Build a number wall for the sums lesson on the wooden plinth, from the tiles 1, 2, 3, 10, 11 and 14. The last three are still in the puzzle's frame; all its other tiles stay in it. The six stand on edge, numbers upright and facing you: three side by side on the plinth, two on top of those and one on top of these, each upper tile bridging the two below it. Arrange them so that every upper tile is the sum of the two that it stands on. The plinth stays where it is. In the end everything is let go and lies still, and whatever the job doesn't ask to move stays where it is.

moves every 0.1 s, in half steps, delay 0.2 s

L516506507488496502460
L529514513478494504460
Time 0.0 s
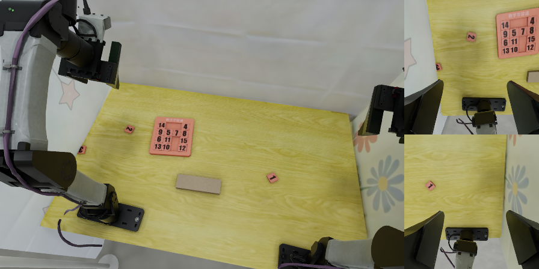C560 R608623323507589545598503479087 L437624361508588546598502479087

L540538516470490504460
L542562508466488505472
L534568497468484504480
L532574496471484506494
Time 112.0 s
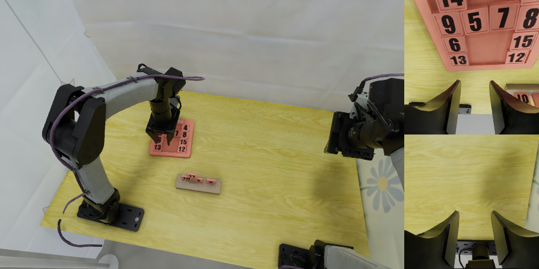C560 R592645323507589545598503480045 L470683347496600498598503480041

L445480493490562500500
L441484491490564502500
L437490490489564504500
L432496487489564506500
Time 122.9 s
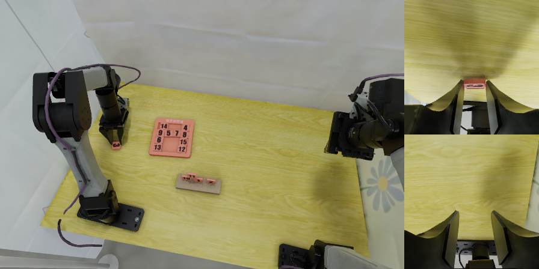C560 R592645323507589545598503480045 L427695352497597475600503500030

L507500493495494497490
L507500493495494497490
L505500493495494497490
L505498493495496497490
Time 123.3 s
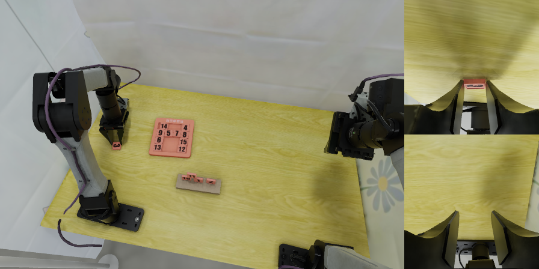C560 R592645323507589545598503480045 L427696352497597475600503501030

L503498493
L501498494
L501498494
L501498494
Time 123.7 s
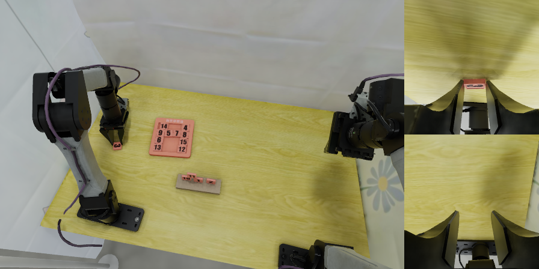C560 R592645323507589545598503480045 L427696352498597475600502502030

L499498496
hold
hold
hold
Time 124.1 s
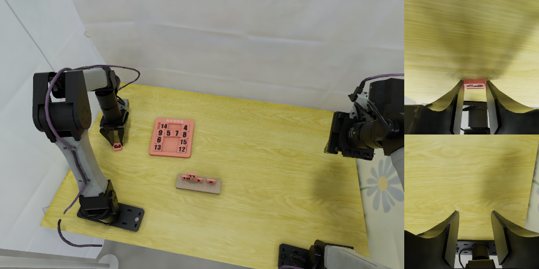C560 R592645323507589545598503480045 L428696352499596474600502503030

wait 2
L498498502500500500518
L500498502502500500518
L500498502502500500514
L501498504
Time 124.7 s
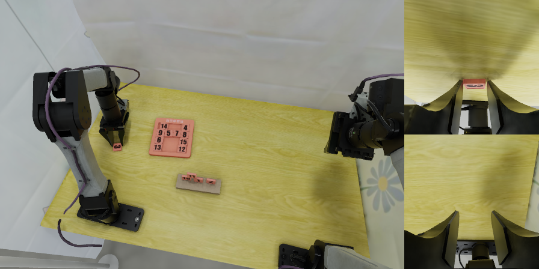C560 R592645323507589545598503480045 L428696351499596473600501503039

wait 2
L500490502
L500484502
L500476502
L501468504
L500454502502516500500
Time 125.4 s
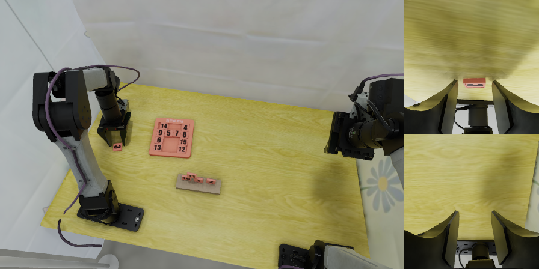C560 R592645323507589545598503480045 L428696351499596472600501503046

L502444502504530501500
L504442499504546501500
L505442497504556501500
L503448495504562501508
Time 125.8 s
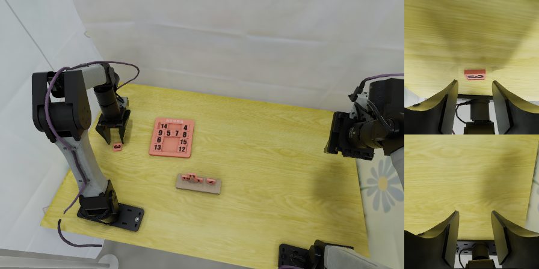C560 R592645323507589545598503480045 L428692352499596472600500499046

L499454494505564503508
L495458495505566503505
L495462497505568503500
L497468495503568504500
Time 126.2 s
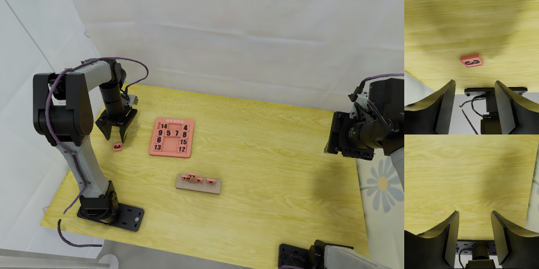C560 R592645323507589545598503480045 L429687351495596473597499477054

L496472491503568504500
L495476487501568506500
L493478487501568506500
L494482491503566505500
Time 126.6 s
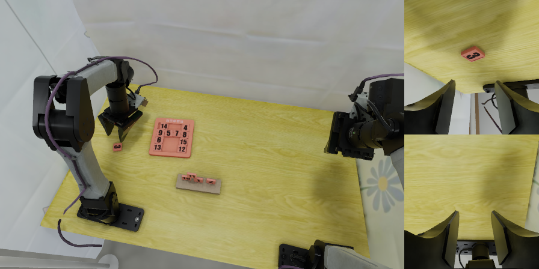C560 R592645323507589545598503480045 L430683350488597478585499447054

L493484493503566505500
L493488495505566503500
L494492501507568503500
L497496507509568502500
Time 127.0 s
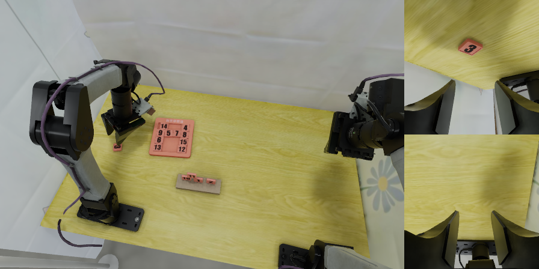C560 R592645323507589545598503480045 L430681347482596480566497425054

L498500513511568502500
L499508516513568502500
L500514518513568502500
L500520522515554503500
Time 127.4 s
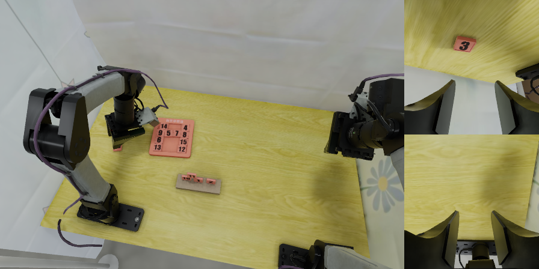C560 R592645323507589545598503480045 L430681344478596484542495409054

L501522526515540503500
L500520529517528503500
L502518528516522501500
L501516526515520501500
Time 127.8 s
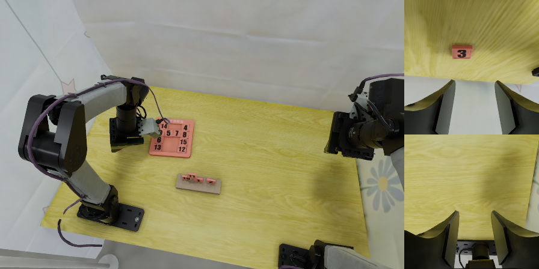C560 R592645323507589545598503480045 L429684343476596488522494403054

L503516524515518501500
L502516522515518503500
L502512520513516504500
L502506522513514504500
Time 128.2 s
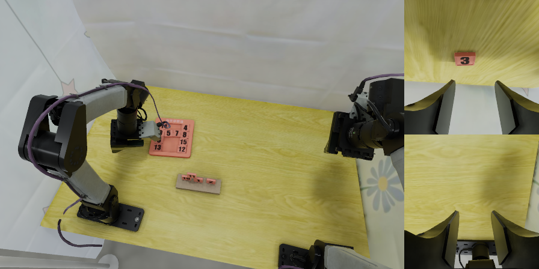C560 R592645323507589545598503480045 L429687344476597491517495402054

L502502522513512504500
L502500520513510504500
L502500518513510504500
L502500518511510504500
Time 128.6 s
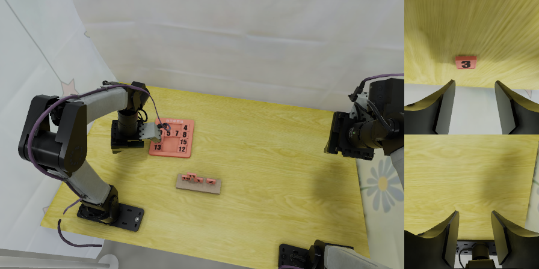C560 R592645323507589545598503480045 L429688344476597492515495401054

L501498514511508502500
L500496512508504500500
L500496508506502501500
L501498504
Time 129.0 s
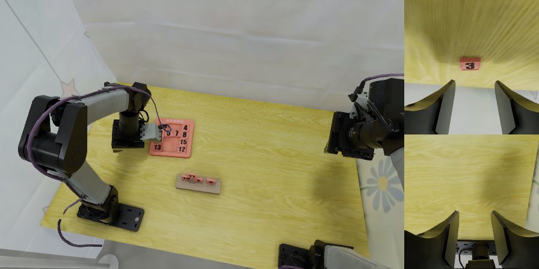C560 R592645323507589545598503480045 L429689345474597496512499401054

hold
hold
hold
hold
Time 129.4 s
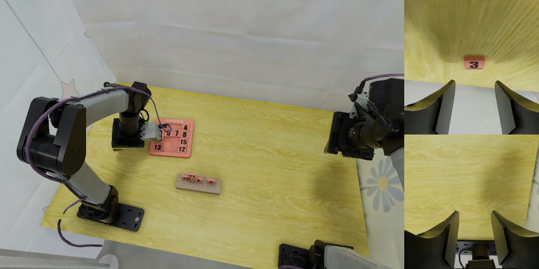C560 R592645323507589545598503480045 L429688346474597498511501401054

L500512500
L500524500
L500530502
L503530504
L503528505
L503530504
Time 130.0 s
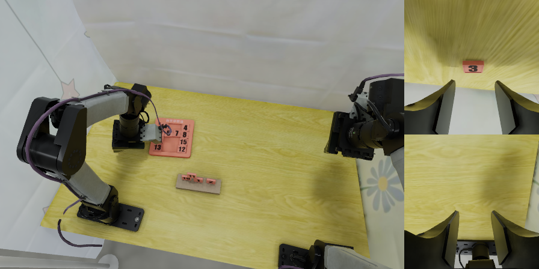C560 R592645323507589545598503480045 L429690346474597499511502401054

L500532500
L500530498
L500528498
L500524498
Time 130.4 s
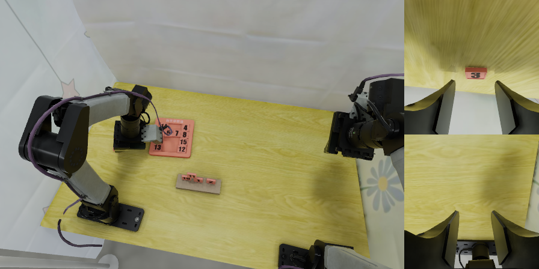C560 R592645323507589545598503480045 L429693347475597500511503401054

L500522498
L500518498
L499516496494500501500
L499516496494500501500
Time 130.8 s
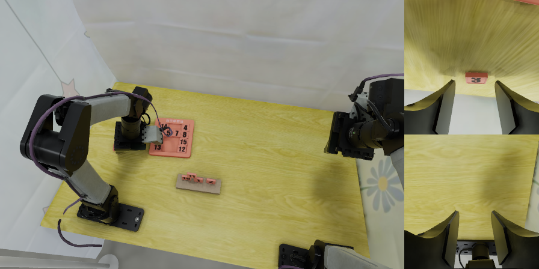C560 R592645323507589545598503480045 L429694347475597501511504401054

L499514494494500501500
L499512494494500501500
L499506496
hold
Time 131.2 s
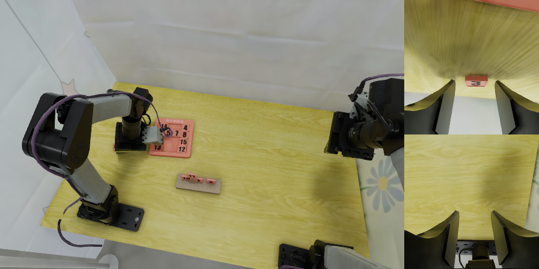C560 R592645323507589545598503480045 L429696347474597499511502401054

hold
hold
hold
L500500500500500498466
L500500500500500500466
